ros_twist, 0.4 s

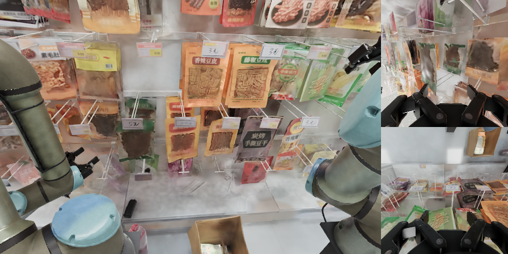R 368 -432 831, 45 0 -89, -1 100 0, 88. L 382 514 472, 77 -61 17, 62 78 0, 88. Camera -255 203 1042, 82 -10 -57, -8 -99 6

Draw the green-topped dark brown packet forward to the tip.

finished: true
